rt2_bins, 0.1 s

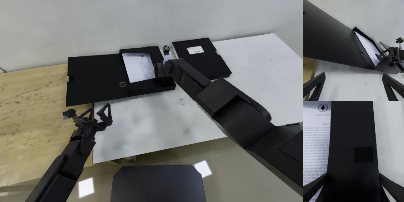R 720 -29 27, 55 28 -78, 25 -95 -16, 72. L 474 247 80, 97 -16 -18, -5 -87 48, 99. Base. Camera 216 29 575, 50 0 -86, -2 -100 -1

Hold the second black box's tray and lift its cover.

0 129 127 128 130 129 128 107 129 128 128 128 128 128 1 128 128 128
